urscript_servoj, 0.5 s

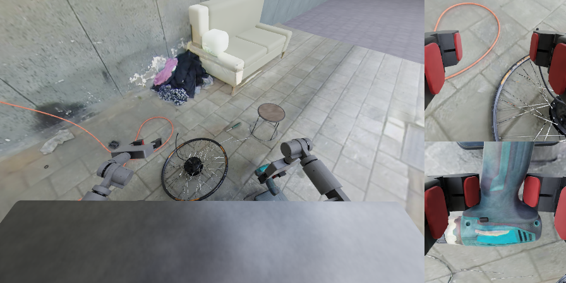R joints 124 -93 73 55 7 -85 -7, 509 -392 203, 5 3 -100, -38 93 1, 47. L joints -82 -91 106 -97 21 43 -27, 714 420 345, 76 1 -65, 2 -100 1, 106. Torso joints 237. Base. Camera 135 -2 1160, 58 0 -81, 0 -100 1
servoj([2.1602, -1.6314, 1.2760, 0.9551, 0.1224, -1.4779, -0.1185]) # right
rq_move(142) # right
servoj([-1.4302, -1.5911, 1.8438, -1.6996, 0.3723, 0.7520, -0.4789]) # left
rq_move(0) # left
set_torso([0.237])
set_base([0.000, 0.000, 0.0000])

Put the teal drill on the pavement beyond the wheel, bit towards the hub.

rq_move(167) # right
set_base([0.023, -0.009, 0.0461])
